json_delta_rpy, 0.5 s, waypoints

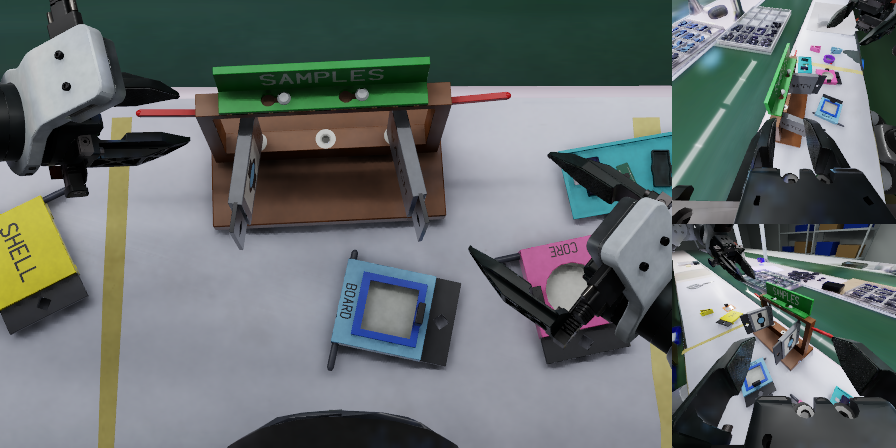R 244 -116 185, 63 73 -25, 76 -65 -1, 82. L 309 124 192, 21 -80 -56, -96 -27 2, 29. Camera 87 5 847, 22 1 -98, 0 -100 -1

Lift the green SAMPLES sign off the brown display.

{"right": {"position": {"x": 17.3, "y": 36.3, "z": 5.2}, "rotation": {"roll": -0.3, "pitch": 0.2, "yaw": 7.3}}, "left": {"position": {"x": 35.5, "y": -40.6, "z": 0.2}, "rotation": {"roll": 4.6, "pitch": 2.7, "yaw": -10.5}, "grip": 0.34}}
